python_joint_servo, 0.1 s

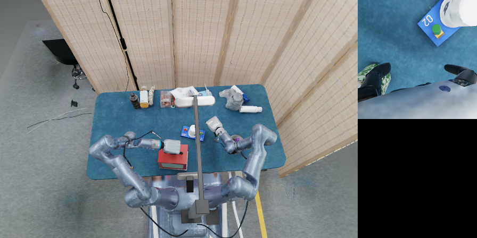R joints 71 -62 0 -114 -19 54 -55, 432 -182 140, -1 0 -100, 88 47 -1, 87, tips -6 76 140, -14 147 148, -20 78 90, -37 79 82, -54 81 72. L joints -69 -52 2 -101 136 47 -12, 277 84 176, -6 0 -100, -13 -99 0, 79, tips 4 78 141, 18 144 152, 19 79 82, 36 83 73, 54 83 67. Camera -119 46 1397, 46 -1 -89, -4 -100 -2
right.servo_j([1.241, -1.083, -0.005, -1.998, -0.332, 0.948, -0.961])
right.gripper.move(0.087)
right.move_thumb(-0.006, 0.076, 0.140)
right.move_index(-0.014, 0.147, 0.148)
right.move_middle(-0.020, 0.078, 0.090)
right.move_ring(-0.037, 0.079, 0.082)
right.move_little(-0.054, 0.081, 0.072)
left.servo_j([-1.208, -0.913, 0.029, -1.754, 2.378, 0.813, -0.216])
left.gripper.move(0.079)
left.move_thumb(0.004, 0.078, 0.141)
left.move_index(0.018, 0.144, 0.152)
left.move_middle(0.019, 0.079, 0.082)
left.move_ring(0.036, 0.083, 0.073)
left.move_little(0.054, 0.083, 0.067)

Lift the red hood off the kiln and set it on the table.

right.gripper.move(0.084)
left.servo_j([-1.194, -0.919, 0.022, -1.759, 2.369, 0.799, -0.193])
left.gripper.move(0.036)
left.move_thumb(0.002, 0.088, 0.132)
left.move_index(0.019, 0.130, 0.152)
